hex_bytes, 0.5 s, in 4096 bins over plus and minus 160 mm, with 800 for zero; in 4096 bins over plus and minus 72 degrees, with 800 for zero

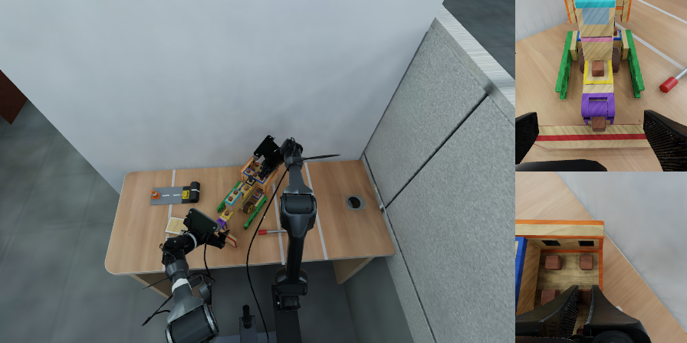R 30 919 643, -42 87 27, 54 0 84, 13. L -148 918 381, 41 66 63, 84 0 -54, 98. Camera 1026, 0 83 56, 100 0 0

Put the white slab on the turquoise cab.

7D28537AD7BF80282BFFF8056937337FF5B4A10000
